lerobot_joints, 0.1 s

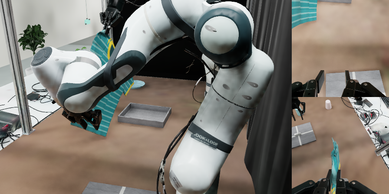R joints 34 4 4 -81 13 112 -37, 514 -75 570, 22 45 -86, 94 -34 6, 12. L joints -7 -22 0 -142 -36 115 101, 396 362 300, -8 -54 -84, -100 2 8, 43. Camera -39 1166 758, 26 -90 -36, -96 -27 0
{"right_j1.pos": 34.0, "right_j2.pos": 4.2, "right_j3.pos": 3.9, "right_j4.pos": -81.4, "right_j5.pos": 13.3, "right_j6.pos": 112.5, "right_j7.pos": -36.8, "right_grip.pos": 13, "left_j1.pos": -7.4, "left_j2.pos": -21.9, "left_j3.pos": -0.2, "left_j4.pos": -142.5, "left_j5.pos": -36.5, "left_j6.pos": 115.0, "left_j7.pos": 100.9, "left_grip.pos": 49}

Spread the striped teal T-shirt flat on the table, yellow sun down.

{"right_j1.pos": 34.0, "right_j2.pos": 8.9, "right_j3.pos": 3.4, "right_j4.pos": -72.1, "right_j5.pos": 11.2, "right_j6.pos": 110.8, "right_j7.pos": -29.5, "right_grip.pos": 0, "left_j1.pos": -7.4, "left_j2.pos": -21.9, "left_j3.pos": -0.2, "left_j4.pos": -142.5, "left_j5.pos": -36.5, "left_j6.pos": 115.0, "left_j7.pos": 100.9, "left_grip.pos": 49}
